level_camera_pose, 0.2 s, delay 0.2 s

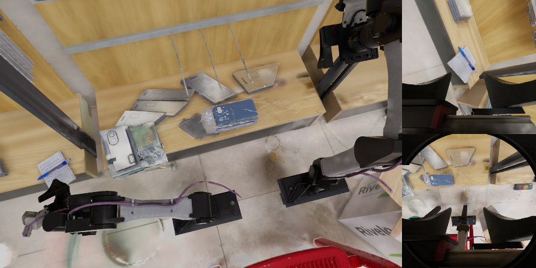R 369 614 455, -9 88 47, 98 -1 20, 87. L -549 1005 163, -79 23 56, 20 -77 60, 87. Camera 1076, 0 93 36, 100 0 0
R592653364491588547598499520087 L363751291421523556520423560087

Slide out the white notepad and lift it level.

L361758291415511551508406533087
